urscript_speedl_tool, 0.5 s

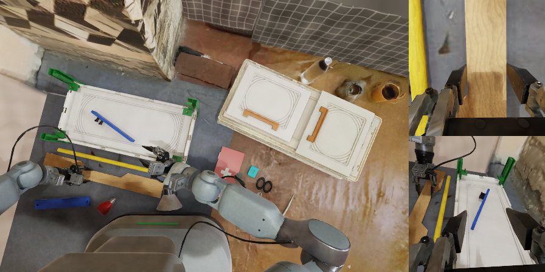R -250 867 10, -83 41 38, 28 -29 92, 53. L -580 1125 -95, 33 94 -8, -24 0 -97, 50. Camera 1137, -2 100 9, 100 2 0

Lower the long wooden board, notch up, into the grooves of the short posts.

speedl(in_tool([0.074, 0.047, 0.024, 0.05, 0.05, 0.51]), a=5) # right
rq_move(145) # right
speedl(in_tool([0.033, -0.020, -0.124, 0.16, -0.04, 0.09]), a=5) # left
rq_move(238) # left
